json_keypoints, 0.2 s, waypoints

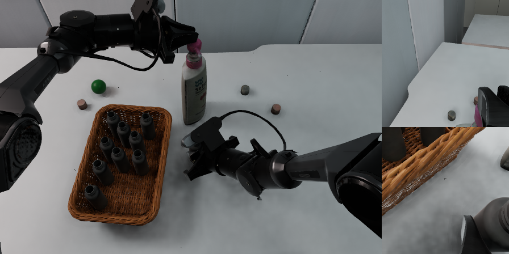R 361 -4 43, 57 48 -66, 64 -77 -1, 30. L 504 7 276, 33 -90 -28, -94 -34 0, 9. Camera 3 2 696, 55 1 -84, 0 -100 -1
{"right": {"points": [291.9, -62.1, 122.4, 344.9, 14.8, 43.1, 376.7, -23.5, 42.8]}, "left": {"points": [465.2, 115.7, 309.2, 490.9, 2.5, 275.5, 517.9, 12.3, 275.5]}}

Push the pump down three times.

{"right": {"points": [307.7, -65.1, 175.6, 364.6, 5.1, 94.4, 385.9, -26.2, 91.2]}, "left": {"points": [465.2, 115.7, 309.3, 490.9, 2.5, 275.6, 517.9, 12.3, 275.6]}}
